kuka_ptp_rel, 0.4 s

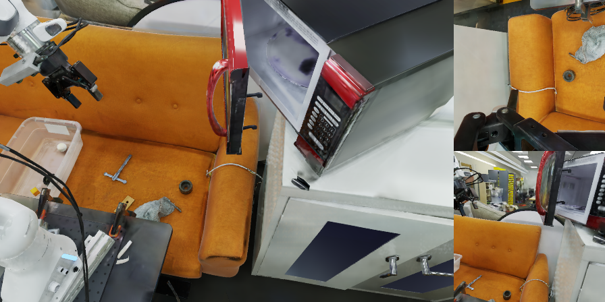R joints -3 -21 12 -143 -26 106 19, 365 -55 687, -17 -51 -85, -1 86 -51, 87. Camera -107 -520 1339, 51 10 -85, 19 -98 0

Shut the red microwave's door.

PTP_REL {A1 0.00, A2 -2.74, A3 5.94, A4 -4.88, A5 -10.66, A6 -3.58, A7 7.17}
